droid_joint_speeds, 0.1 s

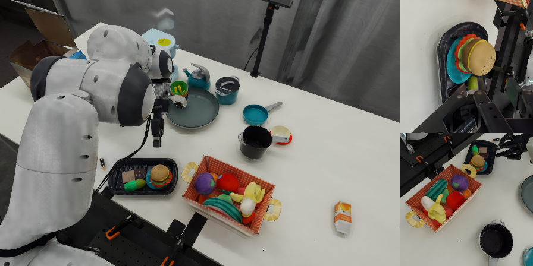R joints 13 48 7 -83 -10 78 -93, 455 121 122, -72 -36 -59, -53 -26 81, 33. Camera 72 -255 871, 53 28 -80, 47 -89 0

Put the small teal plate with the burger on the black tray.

[0.02, -0.06, -0.01, 0.09, 0.01, -0.14, -0.01, 0.17]
